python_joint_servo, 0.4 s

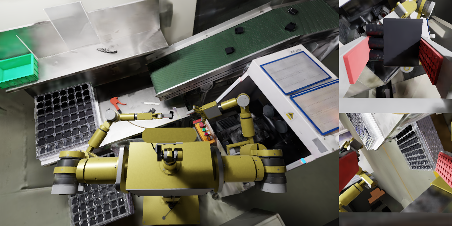R joints -74 87 -102 110 67 -102 -123, 389 -135 262, -10 85 -52, -33 -52 -79, 83. L joints -96 -81 121 -104 -92 57 8, 382 -3 317, 2 -100 0, -41 0 91, 53. Camera -146 -1 1341, 47 0 -88, -1 -100 -1
right.servo_j([-1.286, 1.522, -1.773, 1.919, 1.173, -1.773, -2.142])
right.gripper.move(0.083)
left.servo_j([-1.674, -1.417, 2.112, -1.808, -1.601, 0.997, 0.134])
left.gripper.move(0.053)

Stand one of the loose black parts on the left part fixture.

right.servo_j([-1.567, 1.601, -1.736, 1.827, 1.507, -1.412, -1.932])
left.gripper.move(0.011)
